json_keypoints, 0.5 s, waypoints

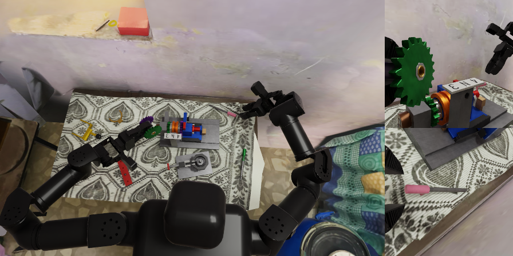R 552 -225 92, 6 56 -82, 85 -46 -25, 41. L 409 221 200, 68 -68 -26, -25 12 -96, 22. Camera 68 15 1243, 32 1 -95, 6 -100 1
{"right": {"points": [545.0, -292.4, 190.9, 526.2, -210.6, 99.7, 578.4, -238.9, 84.2]}, "left": {"points": [327.7, 303.1, 231.2, 404.3, 223.7, 179.6, 414.6, 218.5, 220.0]}}

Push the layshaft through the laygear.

{"right": {"points": [544.4, -291.3, 188.6, 526.0, -209.6, 97.6, 577.2, -237.4, 82.2]}, "left": {"points": [386.3, 299.7, 226.4, 444.3, 199.4, 193.5, 439.7, 192.7, 211.7]}}
